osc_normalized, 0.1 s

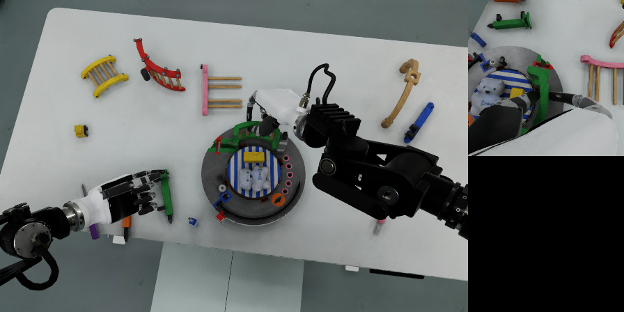R 462 2 88, -17 62 -77, 97 24 -2, 8, tips -25 139 199, -32 167 213, -39 127 163, -60 130 156, -82 134 150. L 339 170 100, 55 -80 23, 39 1 -92, 31, tips 28 112 189, 30 179 200, 37 127 148, 58 132 142, 80 136 135. Camera 184 -1 773, 29 4 -96, 9 -100 -1

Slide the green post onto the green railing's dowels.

[0.000, 0.000, 0.000, 0.000, 0.000, 0.000, 1.00, 0.000, 0.000, 0.000, 0.000, 0.000, 0.000, 0.000, 0.000, 0.000, 0.000, 0.000, 0.000, 0.000, 0.000, 0.000, -0.014, 0.003, -0.003, -0.104, 0.109, 0.072, 0.35, 0.000, 0.000, 0.000, 0.000, 0.000, 0.000, 0.000, 0.000, 0.000, 0.000, 0.000, 0.000, 0.000, 0.000, 0.000]
